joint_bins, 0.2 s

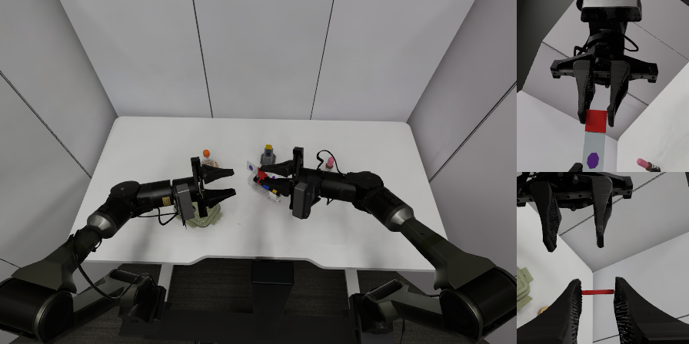R joints 29 70 -45 -84 -47 11, 217 -12 336, 25 95 -17, 52 1 86, 21. L joints -10 60 -32 83 -61 -2, 202 68 317, 30 -95 -10, -48 -6 -87, 41. Camera -162 -14 910, 56 3 -83, 5 -100 0

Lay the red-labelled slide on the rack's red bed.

127 125 130 124 123 129 22 128 128 128 128 128 128 103
